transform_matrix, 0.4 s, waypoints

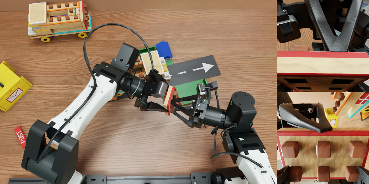R 225 -79 220, 33 93 -17, -6 -16 -99, 77. L 246 -58 218, -31 -89 -34, -94 33 1, 63. Camera 31 40 899, 34 -1 -94, -2 -100 0
right matrix: 0.942 -0.063 0.329 0.225 -0.335 -0.158 0.929 -0.079 -0.007 -0.985 -0.170 0.220; gripper: 0.077
left matrix: -0.108 -0.944 -0.312 0.246 -0.324 0.330 -0.886 -0.058 0.940 0.005 -0.342 0.218; gripper: 0.063

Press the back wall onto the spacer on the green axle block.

right matrix: 0.944 -0.061 0.324 0.225 -0.330 -0.159 0.931 -0.079 -0.006 -0.985 -0.170 0.220; gripper: 0.036
left matrix: -0.111 -0.944 -0.312 0.246 -0.324 0.331 -0.886 -0.058 0.939 0.003 -0.343 0.218; gripper: 0.030
